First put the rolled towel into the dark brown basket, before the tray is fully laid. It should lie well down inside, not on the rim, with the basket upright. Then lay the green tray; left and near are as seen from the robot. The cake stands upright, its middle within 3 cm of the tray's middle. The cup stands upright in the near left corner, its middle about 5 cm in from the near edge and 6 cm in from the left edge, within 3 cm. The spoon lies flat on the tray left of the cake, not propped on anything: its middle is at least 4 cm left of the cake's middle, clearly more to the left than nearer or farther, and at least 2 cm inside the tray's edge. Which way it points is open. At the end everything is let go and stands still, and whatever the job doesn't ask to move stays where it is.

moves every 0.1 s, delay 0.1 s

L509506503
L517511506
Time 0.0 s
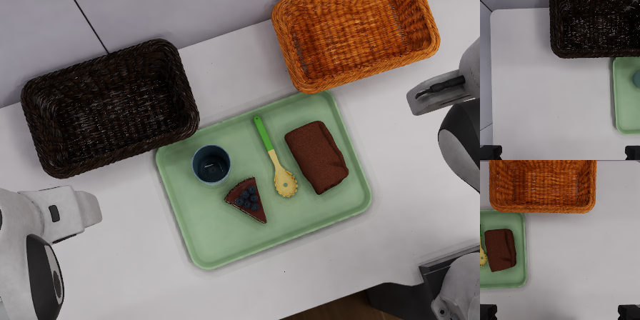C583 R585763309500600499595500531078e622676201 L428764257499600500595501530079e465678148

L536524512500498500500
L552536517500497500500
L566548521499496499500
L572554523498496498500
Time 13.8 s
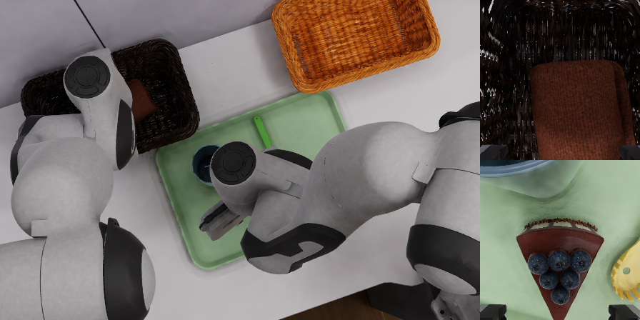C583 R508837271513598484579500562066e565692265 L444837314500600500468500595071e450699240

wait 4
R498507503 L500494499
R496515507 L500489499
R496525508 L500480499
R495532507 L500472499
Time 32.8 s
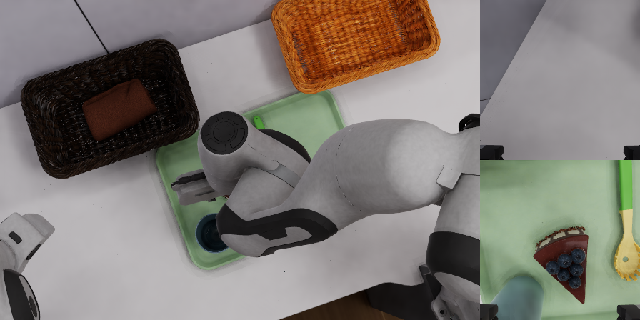C583 R499825278505598480597500526077e569688263 L405812242497600496565505575076e446672184

L501495498
L502497499
R501498500 L503499499
R501498500 L504501499
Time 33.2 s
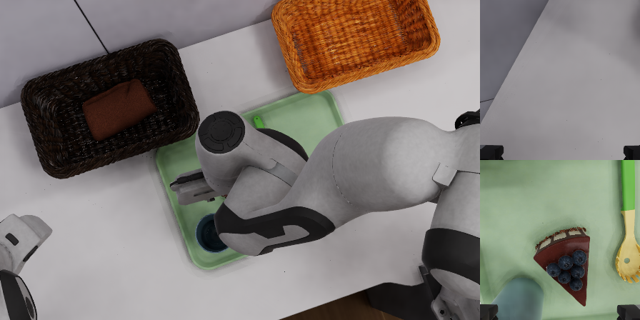C583 R499826278506598479596500526077e569688264 L404810242496600496566505575076e447672183

R501498500 L503502498
R501498500 L503502498
R501498500 L502501499
R501498500
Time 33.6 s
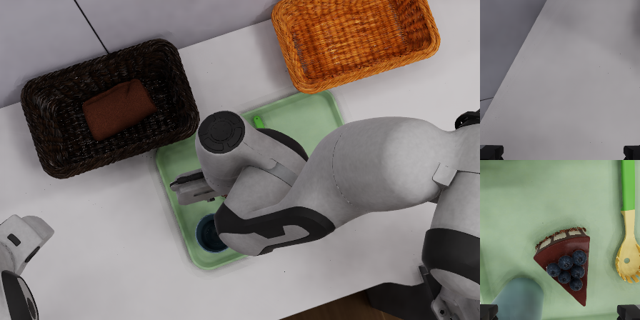C583 R499826278506598479596500526077e569688264 L405811241497600496566505575076e447672182

R501498500
R501498500
R501498500
R501507502
R501516505
R501527506500501501500
R499538506
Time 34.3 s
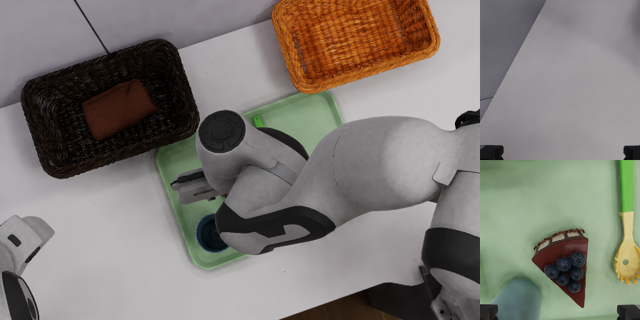C583 R500827279507598480596499526077e568690265 L405811241497600496566505575077e447672182

R497546504
R495549503
R493546502
R492541501
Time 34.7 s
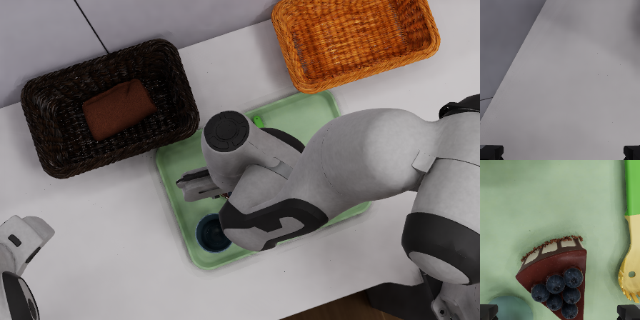C583 R501836280507598480597499526077e565694268 L405811241497600496566505575077e447672182

R492533501
R493527501
R494523502
R495520502
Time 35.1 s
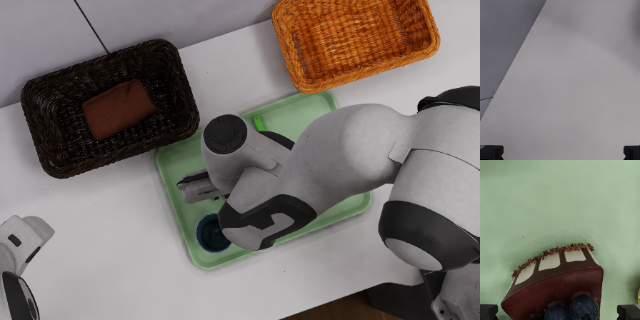C583 R500844279507598479597499526077e560700271 L405811241497600496566505575077e447672182

R495516502
R495513501
R495511501501501502495
R495509501501501502495
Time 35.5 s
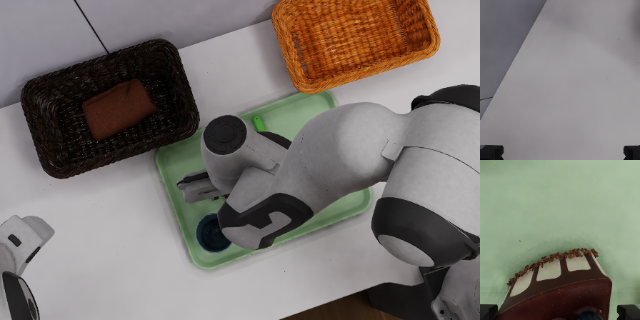C583 R500847280507598479597499525076e559702272 L405811241497600496566505575077e447672182

R496509501501501502495
R497508500500500501495
R498506500500500500495
R498504500500500500495
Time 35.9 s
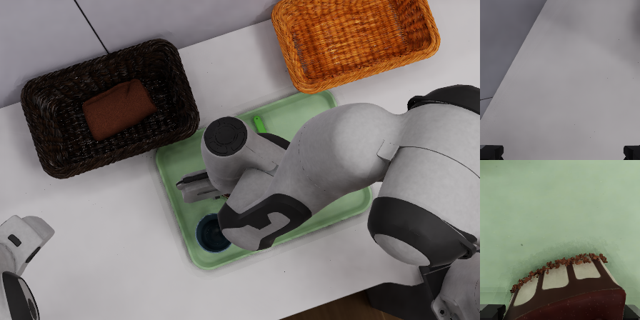C583 R500848280505598480597500525065e558703272 L405811241497600496566505575077e447672182

R499502500500500500495
R499502500500500500495
R500501500500500500495
R500501500500500500495
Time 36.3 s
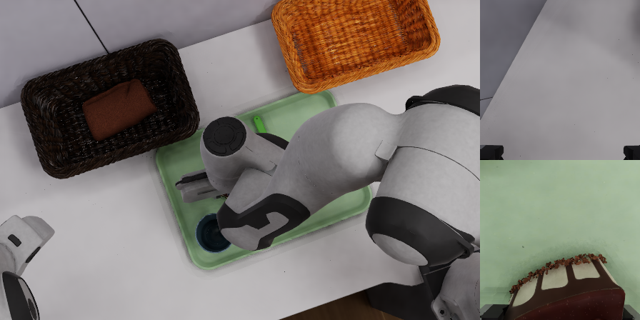C583 R499849280505598480597500525060e558704272 L405811241497600496566505575077e447672182

R500501500500500500495
R500501500500500500495
R500501499500500500495
R500500499500500500495
